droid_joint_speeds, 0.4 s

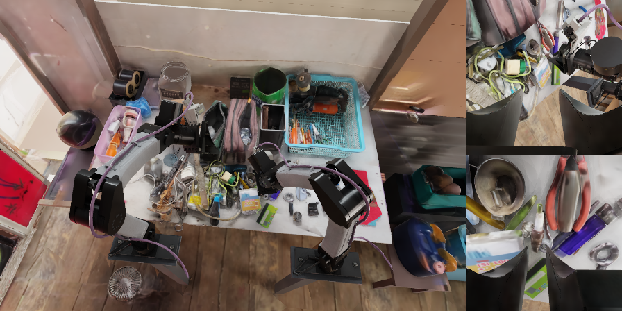R joints 42 105 50 -16 10 26, 251 -88 42, 35 9 -93, 26 -97 0, 21. L joints -13 82 58 -26 38 -17, 300 114 234, 36 -71 -61, -32 -70 64, 45. Camera -179 7 1031, 50 3 -86, 9 -100 2

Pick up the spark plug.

[0.00, 0.09, 0.04, 0.00, 0.00, 0.02, 0.75, 0.00, 0.00, 0.00, 0.00, 0.00, 0.00, 0.48]
